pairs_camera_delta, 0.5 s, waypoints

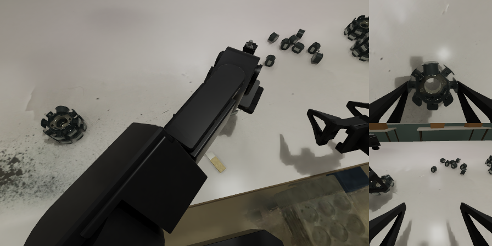R 330 -29 415, -20 -61 77, 98 -19 11, 99. L 117 -66 492, 15 17 97, 89 42 -21, 84. Camera 460, 1 -48 -88

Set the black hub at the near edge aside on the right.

L: position x=+23 y=-1 z=+25 rotation rx=-0.5 ry=+0.4 rz=+0.9 grip=-14
